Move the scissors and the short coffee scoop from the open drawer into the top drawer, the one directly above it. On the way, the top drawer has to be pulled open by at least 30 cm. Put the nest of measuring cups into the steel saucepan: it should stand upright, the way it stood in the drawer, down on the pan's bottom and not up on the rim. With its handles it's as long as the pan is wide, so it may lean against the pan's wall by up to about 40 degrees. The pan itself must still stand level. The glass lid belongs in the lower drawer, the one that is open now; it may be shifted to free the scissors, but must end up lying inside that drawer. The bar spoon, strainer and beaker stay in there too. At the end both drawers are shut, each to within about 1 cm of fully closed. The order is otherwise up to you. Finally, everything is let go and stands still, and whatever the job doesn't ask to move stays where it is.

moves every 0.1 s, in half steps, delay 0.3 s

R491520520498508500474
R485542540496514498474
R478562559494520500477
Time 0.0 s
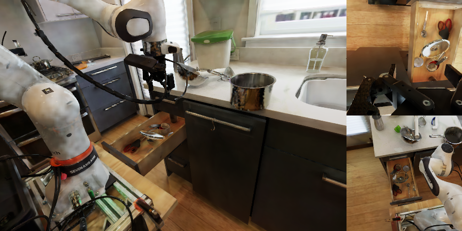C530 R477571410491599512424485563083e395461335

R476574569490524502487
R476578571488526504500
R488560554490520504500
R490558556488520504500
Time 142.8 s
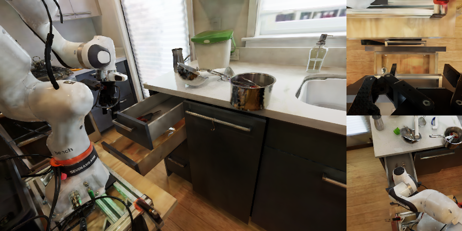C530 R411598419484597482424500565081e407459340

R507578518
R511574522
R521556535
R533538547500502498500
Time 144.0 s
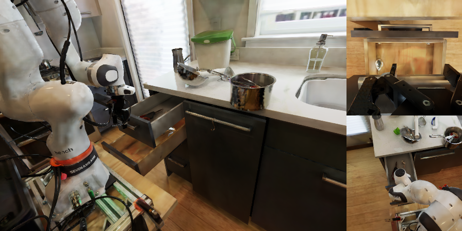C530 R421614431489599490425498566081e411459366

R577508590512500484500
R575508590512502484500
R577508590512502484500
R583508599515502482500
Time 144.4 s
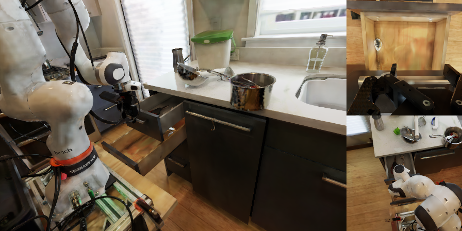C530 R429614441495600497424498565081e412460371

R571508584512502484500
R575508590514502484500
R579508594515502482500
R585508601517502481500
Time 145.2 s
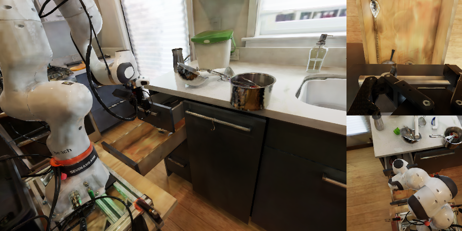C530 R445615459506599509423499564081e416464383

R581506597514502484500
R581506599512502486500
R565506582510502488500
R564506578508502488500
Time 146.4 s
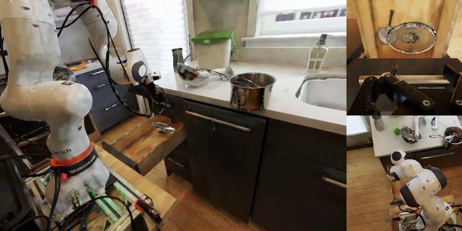C530 R462615478515597518424500565081e420470395

R535504545506500492500
R537504547506498494500
R535504543506498494500
R531504541504498494500
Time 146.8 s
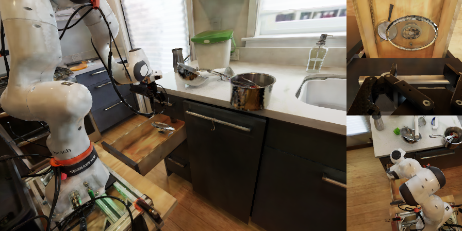C530 R464615480516597519425500566081e421471396

R527504537504500494500
R523504533504500494500
R521504531504500494500
R521504531504500496500
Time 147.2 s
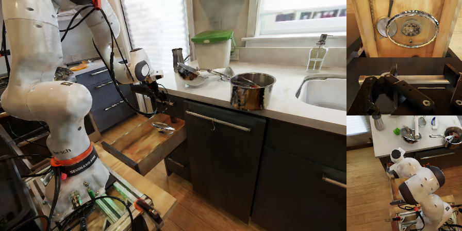C530 R465615482516597519424500565081e421472397

R519504529
R515504522
R510502514
R502502506
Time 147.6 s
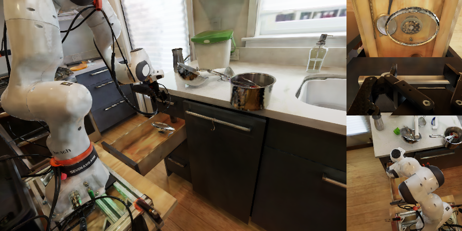C530 R467615484517596520424500565081e422473399

hold
R496496498
R496494498
R496494498
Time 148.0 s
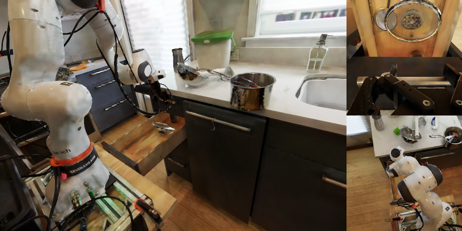C530 R469616486518596521424500565081e422474400

R496494498
R496494498
R496494498
R496494498
R498496498
R479492475500500500460
R459488453500500500460
R436490434496500502460
R417496415492500506460
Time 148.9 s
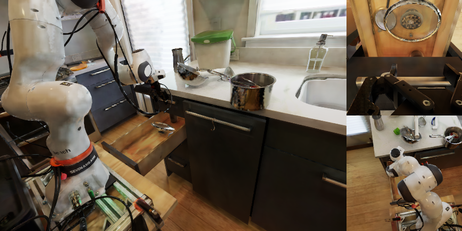C530 R468616486518596521424500565077e422474399

R405502407488500508470
R426506422490502508479
R428508420488502510489
R427512418484502510500
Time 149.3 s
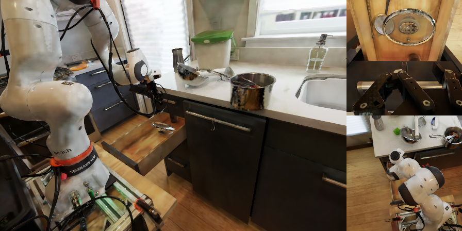C530 R458614480517596521423499564033e419470395

R415516411480502511500
R426514424484502511500
R422514424484500511500
R420514420482502513500
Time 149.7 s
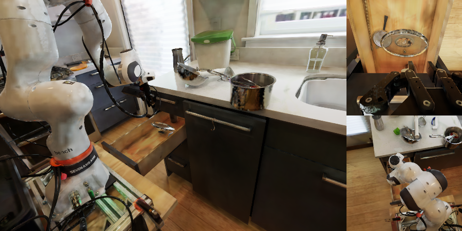C530 R449615473513598517423499564027e416468391

R411516413480502515500
R424512426484504513500
R420512424484504513500
R418512419484504515500
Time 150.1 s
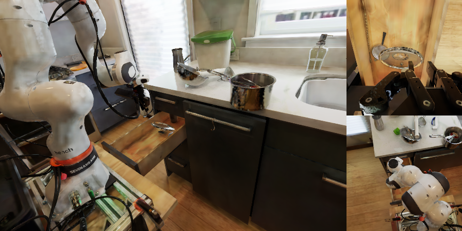C530 R440616467509599512423499563027e414466388

R409514413484504515500
R426512424486502514500
R424512422486502514500
R423512418486502514500
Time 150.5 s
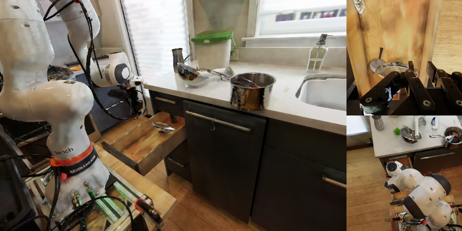C530 R430617461504600508423498564027e413464384

R413512411486502514500
R428510424486500512500
R426510422486500512500
R425510418486502512500
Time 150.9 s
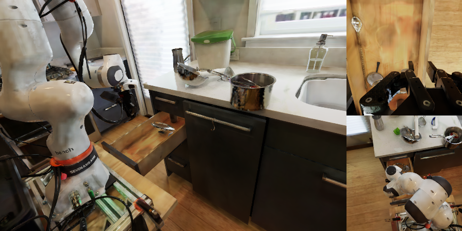C530 R421618455500600505424497565027e411463382

R415514411484502511500
R430512422486500510500
R430518420484500510500
R431522418484502510500
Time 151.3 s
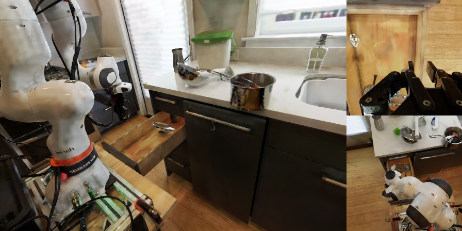C530 R410619448495600501424496565027e408462379

R423528412482502509500
R438524424484502508500
R440534424482500507500
R446540426482502507500
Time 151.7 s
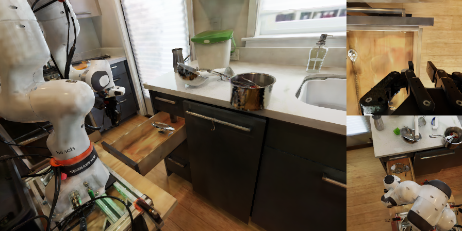C530 R401621442492600497424496565027e406462379

R446546426482502507500
R452548430482500507500
R464542441484500506500
R474540449488500506500
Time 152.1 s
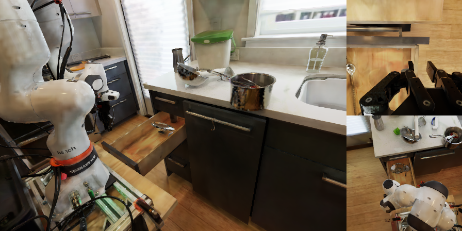C530 R393623436490599493424497565027e404462380

R481536455490500504500
R483534459490498504500
R485532462492498504500
R487532464492498504500
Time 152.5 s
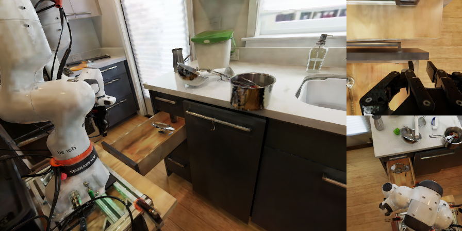C530 R388627431488599488425498566027e403463383

R487530466492498504500
R487530466492498504500
R489528470492498504500
R493524474494498504500
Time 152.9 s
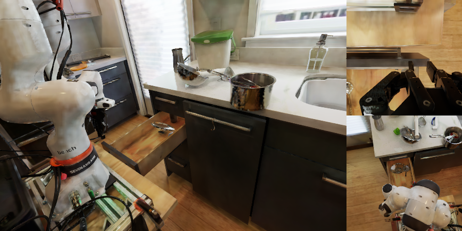C530 R386629429487598487425499566027e402464385

R497522476494500502500
R499520478
R501518478
R501516478
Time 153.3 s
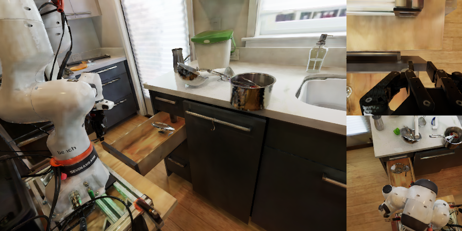C530 R385630428486598486424499565027e402465387

R501514480
R500510486
R500506492
hold
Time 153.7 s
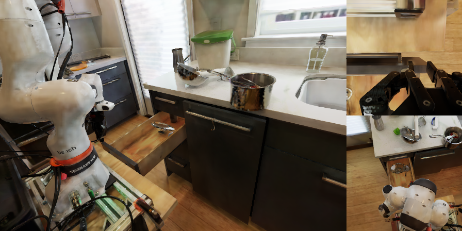C530 R384632426486598484425500566027e401466388

hold
R504498502
R502498502
hold
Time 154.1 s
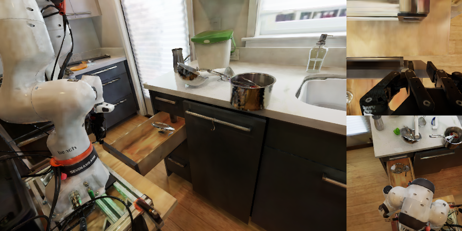C530 R384633425486597483424500566027e401466389

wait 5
R496518498
R492540494
R488560490
R484578488
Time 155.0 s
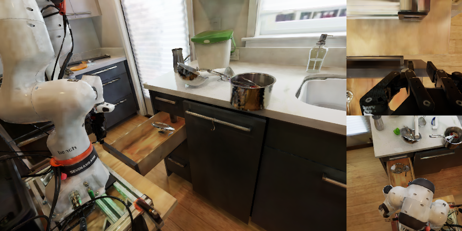C530 R385633425486598483425500566027e401467390

R492574498
R504564512
R515546526500500502500
R523532537
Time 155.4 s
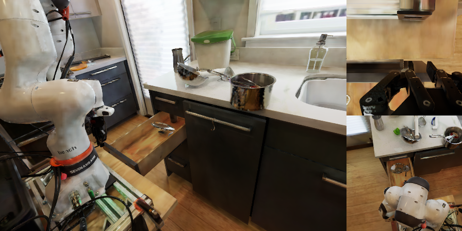C530 R384641424487598484424501565027e400471397

R538524549506500498500
R554520568508500494500
R569518584514500490500
R577516594516500487500
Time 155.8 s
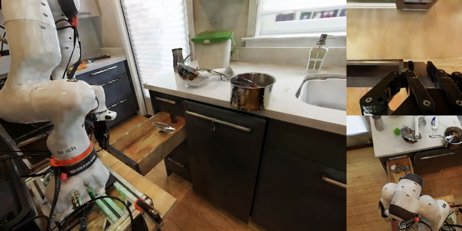C530 R386645427487598484424500565027e401475404

R571516586516500487500
R569516584516500487500
R567516582516498485500
R569516584516498485500
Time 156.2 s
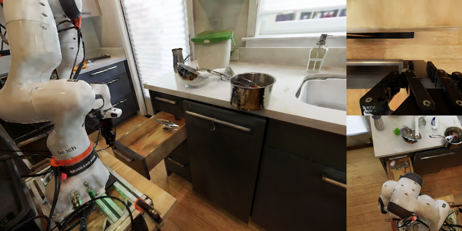C530 R394645436491599490425500566027e401477405

R554514568514498486500
R558514572514500486500
R562512576516498487500
R569512584516498485500
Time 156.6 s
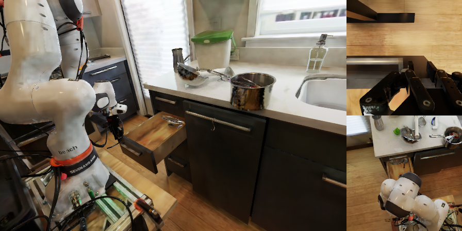C530 R402646446497600497425500566027e401479408

R556512570514498486500
R562512576514498486500
R564512580516498485500
R571512586519498483500
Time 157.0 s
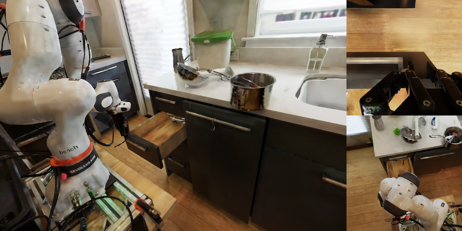C530 R410646454503600504425500566027e400481410

R558510572514498486500
R562510576516498487500
R564510580516498485500
R571510586518498485500
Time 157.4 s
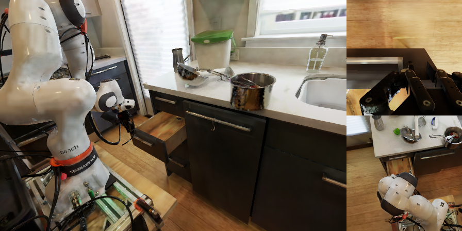C530 R418647464510599512425500566027e399485413

R558510574514498486500
R564510578516498487500
R565510582516498485500
R571510588519498483500
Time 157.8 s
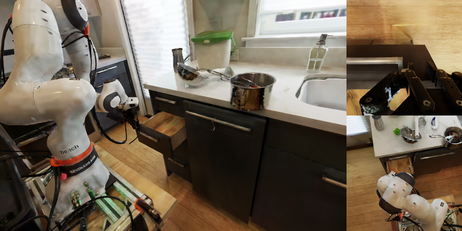C530 R425647472515597518425500566027e399488416

R560510574514498486500
R564510578516496485500
R565510582516496485500
R565510582516496485500
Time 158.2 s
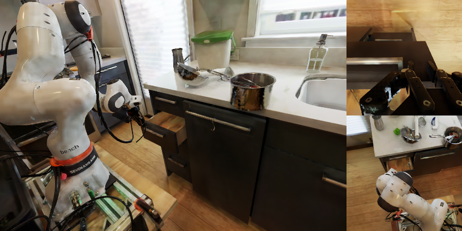C530 R434647481522594525425500567027e399493420

R569510586516498487500
R569508588514498488500
R554508572510498492500
R552508568508496492500
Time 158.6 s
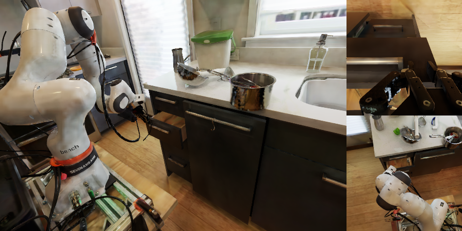C530 R441647490528591531425500566027e399498423

R546508561508496494500
R542508557506496496500
R534508549506496496500
R533508545506498496500
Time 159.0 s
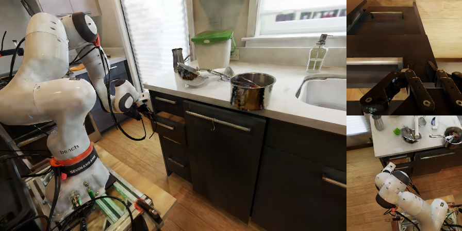C530 R448648497531589534425501566027e400502426

R529508541506498496500
R527508539504498496500
R525508537504498498500
R523508535
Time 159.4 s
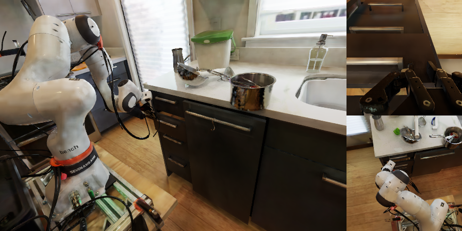C530 R451648501532588536425501566027e401504427

R521508533
R521508533
R519508531
R515508526
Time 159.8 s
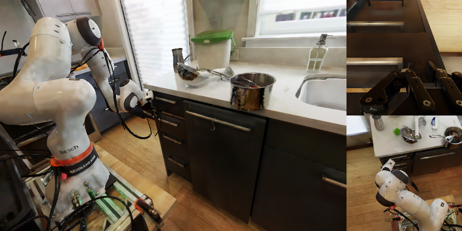C530 R453648503533587537425500567027e401506428

R511508522
R509508518
R508508516
R508506514
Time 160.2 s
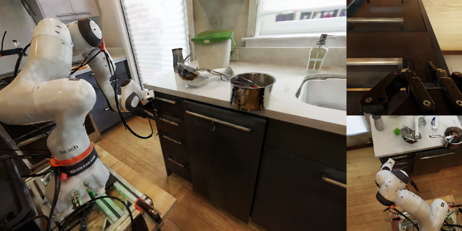C530 R454648505534587537425500567027e402507428

R506506510
R502504506
R498504502
hold
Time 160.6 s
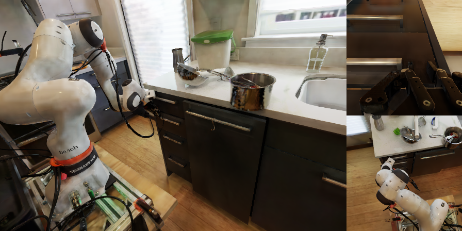C530 R455648507533587537424501566027e403507428

hold
hold
hold
hold
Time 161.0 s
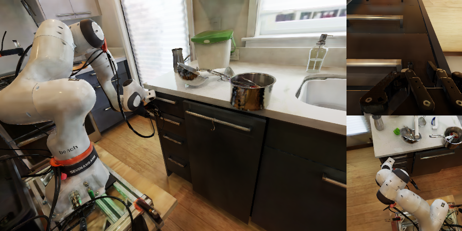C530 R455649507533587537424500565027e403508429

R483486481502500498540
R463472461502500498540
R463472459502500498540
R444448424496502502540
R431422394490504508536
R422392372482506509526
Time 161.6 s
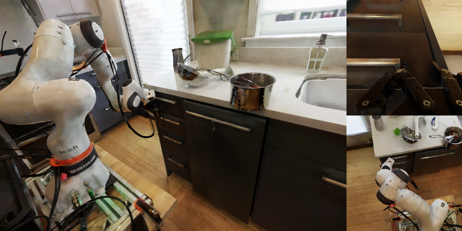C530 R454648507533586539424500564049e402506428

R435404386484506510517
R432396376476506511508
R430394366475504517500
R448420382480502513500
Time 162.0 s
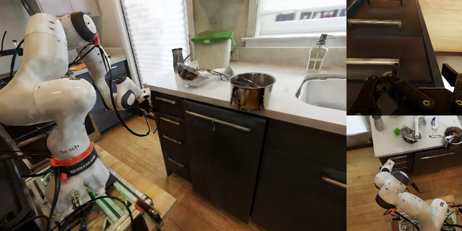C530 R446637499532588535424502565085e396496421

R438414374483500519500
R442424376485500522500
R444428374485500524500
R449450394487500520500
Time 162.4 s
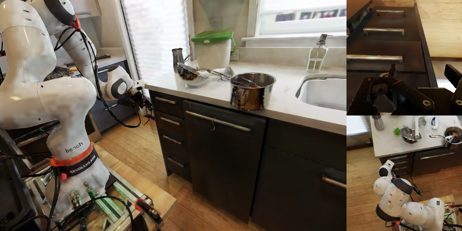C530 R441624490529591529424503565084e390482408

R455474415489498518500
R464494431490498514500
R474506441492498510500
R480510447492498508500
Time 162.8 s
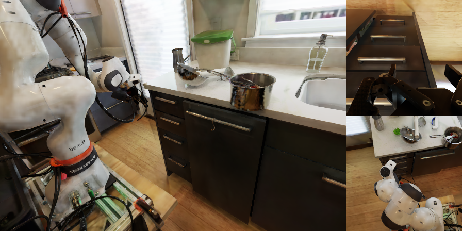C530 R437615483524593527425500566084e389474400

R480510449492498506500
R481506457494498506500
R485502470496500506500
R490498484
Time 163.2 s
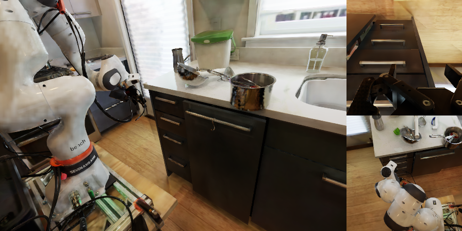C530 R436616478522594525424501565084e391472396

R498496496
R502496502
R504500504
R504502504
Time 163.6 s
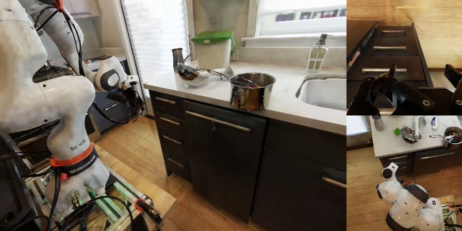C530 R434616475520595523424500565084e391470394

R502504504
R502504504
R502504504
R502504504
R502504504
R502504504
R502504504
R502504504
R502502506
R502500506
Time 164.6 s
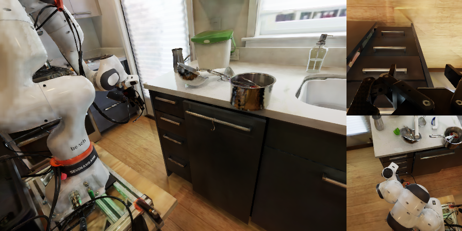C530 R434616475520595523424500565084e392470394

R502500504
hold
hold
hold
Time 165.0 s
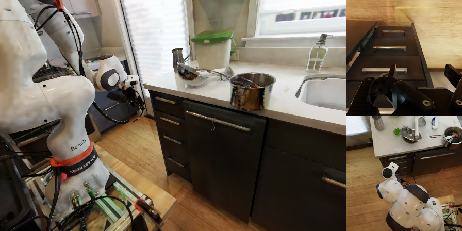C530 R434616475520595523424500565084e391471394

hold
hold
hold
hold
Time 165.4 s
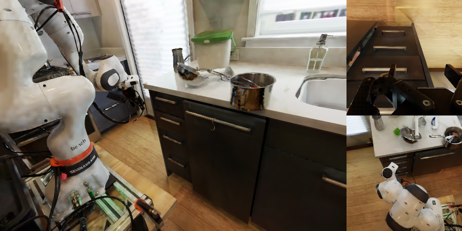C530 R434616475520595523424500565084e391471395

done
